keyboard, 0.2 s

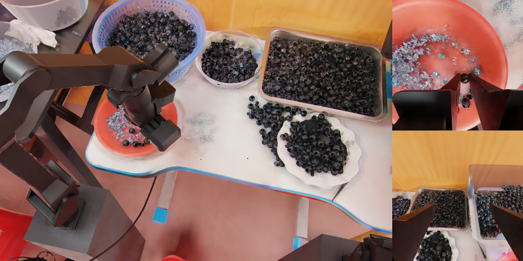R 397 414 400, 18 61 77, 98 -2 -21, 86. L -111 692 380, 5 100 5, 70 -1 -71, 11. Camera 712, 0 88 48, 100 0 0

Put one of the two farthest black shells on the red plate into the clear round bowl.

L> r6 x11
